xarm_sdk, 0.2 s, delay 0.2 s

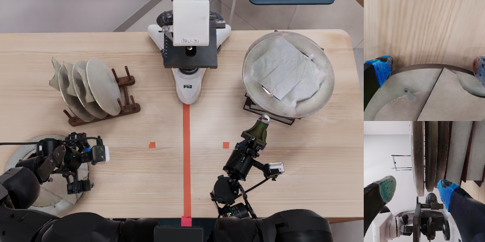R 300 -194 164, 86 -52 1, 1 0 -100, 51. L 226 274 16, 3 -21 -98, -99 -16 0, 92. Camera 7 3 998, 34 1 -94, -2 -100 -1
right.set_servo_cartesian([300.4, -193.9, 163.5, -89.7, 0.3, -121.1])
right.set_gripper_position(470)
left.set_servo_cartesian([225.8, 273.9, 15.7, 179.8, -12.4, -80.9])
left.set_gripper_position(846)

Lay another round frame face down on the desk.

right.set_gripper_position(469)
left.set_servo_cartesian([223.3, 277.6, 57.3, 179.6, -11.0, -80.9])
left.set_gripper_position(848)
